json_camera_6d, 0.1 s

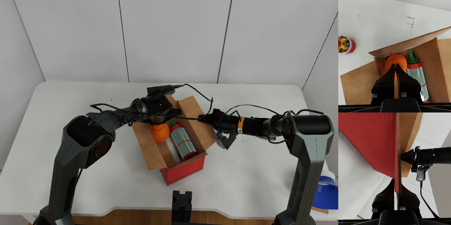R 116 24 1051, -87 -14 47, -37 -44 -82, 3. L -45 27 1080, -6 25 97, 99 -13 10, 3. Camera 980, 0 -62 -79
{"right": {"position": [0.116, 0.024, 1.051], "rotation": [-0.318, 0.888, -0.334, -0.368, -0.440, -0.819], "gripper": 0.003}, "left": {"position": [-0.045, 0.027, 1.080], "rotation": [-0.154, -0.959, 0.237, 0.986, -0.134, 0.100], "gripper": 0.003}}

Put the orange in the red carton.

{"right": {"position": [0.116, 0.024, 1.051], "rotation": [-0.318, 0.888, -0.332, -0.370, -0.438, -0.819], "gripper": 0.000}, "left": {"position": [-0.046, 0.032, 1.089], "rotation": [-0.149, -0.961, 0.233, 0.986, -0.128, 0.103], "gripper": 0.000}}
